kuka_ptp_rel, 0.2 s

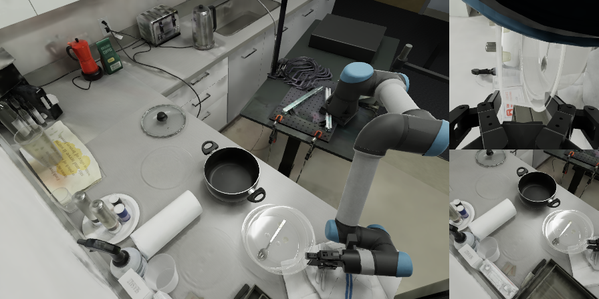R joints -148 -16 70 -171 -165 152, 700 315 101, 61 -76 -23, -15 18 -97, 59. Camera 1086 293 1048, -43 -44 -79, -72 69 0

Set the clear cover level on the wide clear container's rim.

PTP_REL {A1 0.00, A2 0.26, A3 -0.17, A4 -0.10, A5 0.00, A6 0.00}
GRIP(80.2)
